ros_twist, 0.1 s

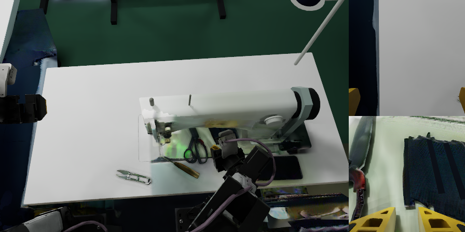R 232 -276 13, 77 23 -60, 29 -96 0, 19. L 276 259 309, 48 0 -88, -2 -100 0, 94. Camera -29 -103 885, 41 -3 -91, -7 -100 0

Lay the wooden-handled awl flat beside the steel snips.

right_twist: {linear: {x: 0.024, y: 0.006, z: -0.002}, angular: {x: 0.01, y: 0.03, z: -0.05}}
right_gripper: {position: 0.020}
left_twist: {linear: {x: 0.000, y: 0.000, z: 0.000}, angular: {x: 0.00, y: 0.00, z: 0.00}}
left_gripper: {position: 0.094}
